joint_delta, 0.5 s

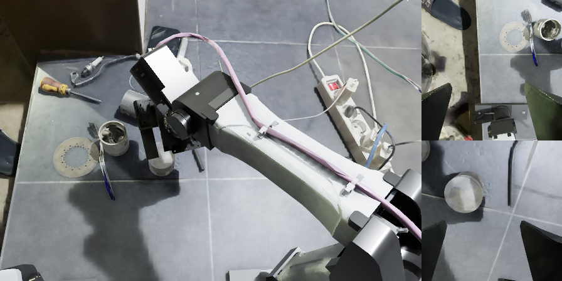R joints 40 90 72 -50 11 25, 264 -27 128, 40 9 -91, 23 -97 0, 87. L joints 12 85 109 -88 6 11, 272 275 303, 45 -2 -89, -1 -100 1, 87. Camera -3 -3 711, 42 -13 -90, -6 -99 12

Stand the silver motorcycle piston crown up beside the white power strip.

R529528496525518530500
